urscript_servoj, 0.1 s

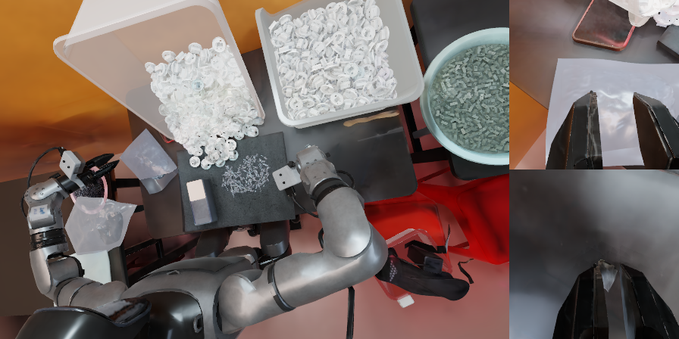R joints -86 -88 118 -11 16 5 42, 195 -278 33, -4 1 -100, 98 21 -4, 11. L joints -38 76 -26 23 -40 16 -62, 331 244 115, 44 -62 -65, -81 -59 1, 20. Camera 181 -269 696, 7 20 -98, -20 -96 -21
servoj([-1.5019, -1.5426, 2.0549, -0.1839, 0.2723, 0.0959, 0.7284]) # right
rq_move(221) # right
servoj([-0.6714, 1.3325, -0.4529, 0.4087, -0.7063, 0.2774, -1.0834]) # left
rq_move(190) # left

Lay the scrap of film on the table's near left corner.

servoj([-1.6521, -1.6208, 2.0025, -0.4742, 0.3355, 0.3064, 0.8566]) # right
rq_move(238) # right
rq_move(191) # left
